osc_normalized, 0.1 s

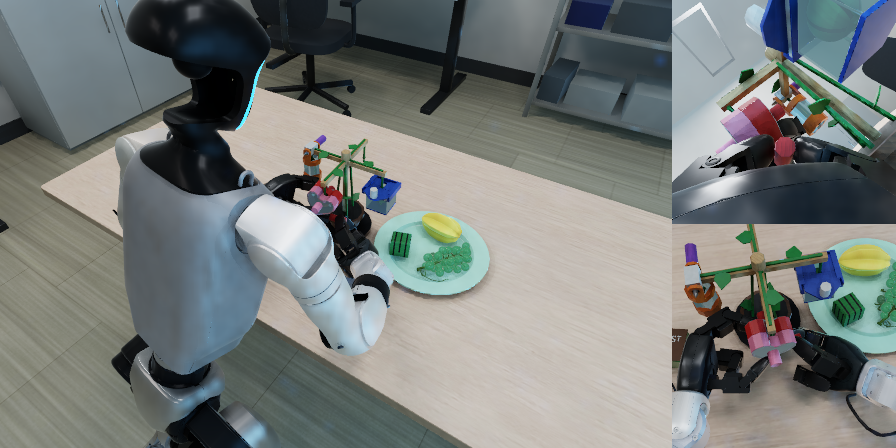R 276 15 95, 30 79 54, 71 19 -68, 12, tips -32 76 131, -33 94 124, -59 42 53. L 262 59 124, 27 -96 8, 96 27 0, 38, tips 26 61 119, 27 107 122, 54 44 49. Camera -220 -413 694, 55 48 -68, 66 -75 0

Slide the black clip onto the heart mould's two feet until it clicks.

[-0.001, 0.004, -0.001, -0.003, 0.008, 0.003, 1.00, 0.000, 0.000, 0.000, 0.000, 0.000, 0.000, 0.000, 0.000, 0.000, -0.001, -0.002, 0.001, 0.000, 0.000, 0.000, 1.00, 0.000, 0.000, 0.000, 0.000, 0.000, 0.000, 0.000, 0.000, 0.000]
